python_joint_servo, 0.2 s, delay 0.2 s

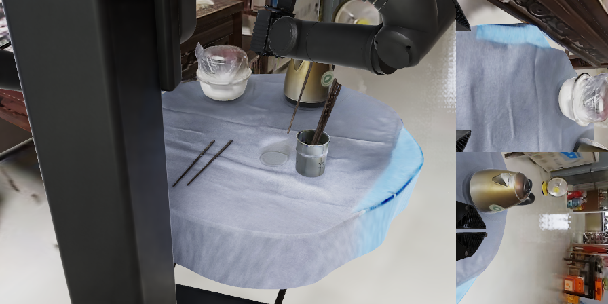R joints 10 -53 42 -131 -45 -2 -72, 394 -253 315, 89 -27 -36, -28 -96 1, 5. L joints 49 15 -3 -116 6 9 1, 256 231 127, 80 -10 -60, -15 -99 -3, 108. Camera -816 -412 729, 81 26 -52, 31 -95 0
right.servo_j([0.181, -0.930, 0.736, -2.289, -0.777, -0.043, -1.254])
right.gripper.move(0.005)
left.servo_j([0.850, 0.259, -0.048, -2.024, 0.112, 0.157, 0.026])
left.gripper.move(0.108)

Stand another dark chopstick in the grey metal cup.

right.servo_j([0.261, -0.974, 0.724, -2.235, -0.645, -0.200, -1.241])
right.gripper.move(0.000)
